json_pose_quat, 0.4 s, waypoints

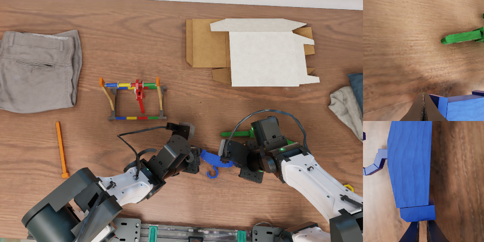R 205 -109 30, 7 37 -93, 98 -21 -1, 9. L 233 4 34, 44 -57 -69, -18 -81 55, 0. Camera 48 39 921, 29 2 -96, 6 -100 0
{"right": {"position": [0.205, -0.109, 0.030], "rotation": [0.124, -0.764, -0.617, -0.143], "gripper": 0.009}, "left": {"position": [0.233, 0.004, 0.034], "rotation": [0.306, 0.920, -0.019, 0.244], "gripper": 0.000}}

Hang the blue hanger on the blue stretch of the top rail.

{"right": {"position": [0.197, -0.103, 0.073], "rotation": [0.074, -0.790, -0.603, -0.084], "gripper": 0.051}, "left": {"position": [0.221, 0.053, 0.086], "rotation": [0.314, 0.913, 0.056, 0.256], "gripper": 0.040}}
